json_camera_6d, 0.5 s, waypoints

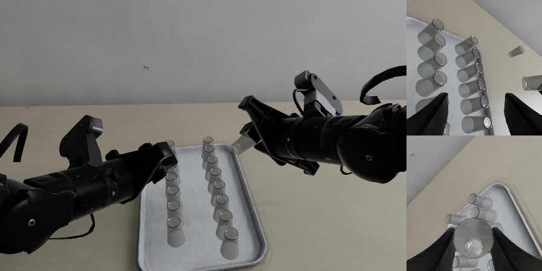R 90 1 480, -39 -1 92, 71 64 31, 32. L -75 51 448, 47 -9 88, 73 -51 -45, 51. Camera 462, -2 -78 -63
{"right": {"position": [0.090, 0.001, 0.480], "rotation": [0.592, -0.770, 0.240, 0.705, 0.638, 0.309], "gripper": 0.032}, "left": {"position": [-0.075, 0.051, 0.448], "rotation": [-0.490, -0.854, 0.174, 0.732, -0.511, -0.450], "gripper": 0.051}}

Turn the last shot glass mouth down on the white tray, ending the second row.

{"right": {"position": [0.042, 0.017, 0.465], "rotation": [0.724, -0.557, 0.407, 0.413, 0.823, 0.391], "gripper": 0.029}, "left": {"position": [-0.055, 0.031, 0.467], "rotation": [-0.711, -0.604, 0.359, 0.426, -0.777, -0.463], "gripper": 0.051}}
